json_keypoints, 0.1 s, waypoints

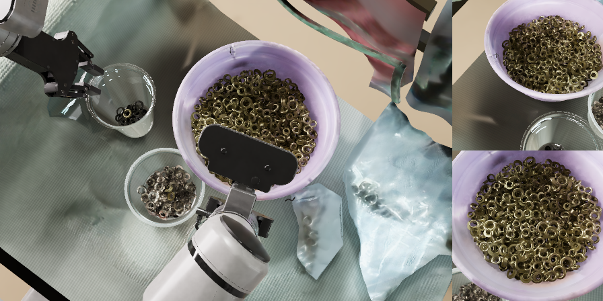R 305 -131 147, 27 7 -96, 25 -97 0, 15. L 331 141 195, 24 -40 -88, -87 -50 0, 25. Camera 227 -156 800, 20 14 -97, 57 -82 1
{"right": {"points": [273.1, -139.3, 262.7, 300.9, -114.4, 147.3, 309.6, -148.5, 147.4]}, "left": {"points": [303.0, 189.3, 300.9, 311.9, 129.9, 194.7, 350.9, 152.5, 194.9]}}

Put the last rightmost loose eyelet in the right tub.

{"right": {"points": [248.3, -141.8, 235.7, 274.6, -124.7, 119.4, 279.4, -144.1, 119.4]}, "left": {"points": [303.8, 188.0, 300.7, 311.6, 129.0, 194.0, 351.2, 151.9, 194.0]}}
